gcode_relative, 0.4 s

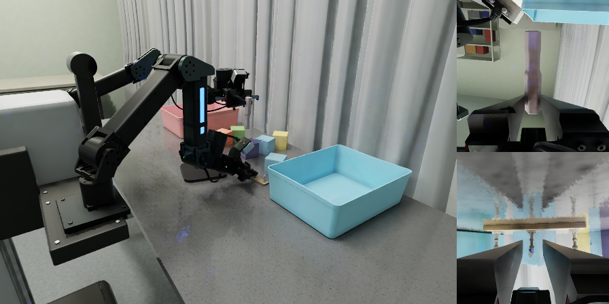R 487 -155 26, 89 -10 -45, 12 99 1, 23. L 512 -86 245, -16 -99 1, 98 -16 -6, 22. Camera -80 -836 470, 52 76 -39, 82 -57 -1

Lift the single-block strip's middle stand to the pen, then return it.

T1 G91 G1 X-0.4 Y-0.1 Z-0.1 A0.0 B0.0 C0.0 S20.3
T2 G91 G1 X0.0 Y0.0 Z0.0 A0.0 B0.0 C0.0 S0.0
